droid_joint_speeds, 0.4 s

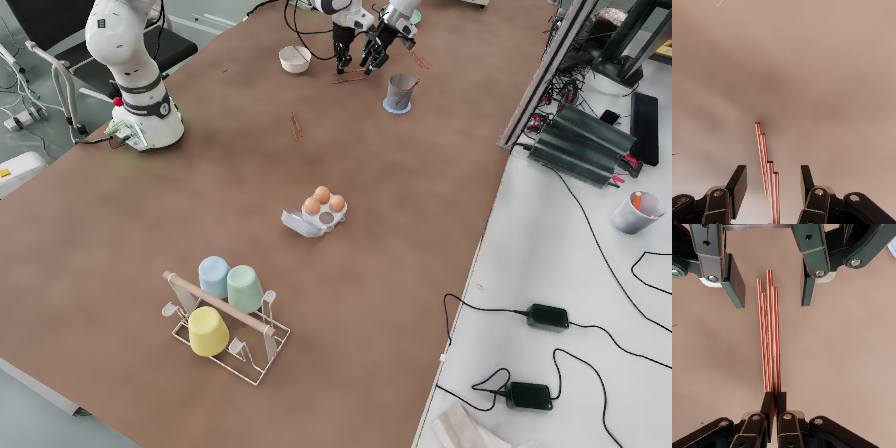R joints 35 36 22 -104 -18 136 23, 356 5 61, -1 0 -100, 70 -72 0, 8. L joints -17 37 -25 -108 -16 137 -70, 425 72 56, -31 -31 -90, 71 -70 0, 48. Camera 848 -1139 871, -21 54 -82, 89 44 6

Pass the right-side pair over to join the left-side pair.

[0.04, -0.01, -0.05, 0.00, 0.04, 0.01, -0.02, 0.91, 0.00, 0.00, 0.00, 0.00, 0.00, 0.00, 0.00, 0.46]
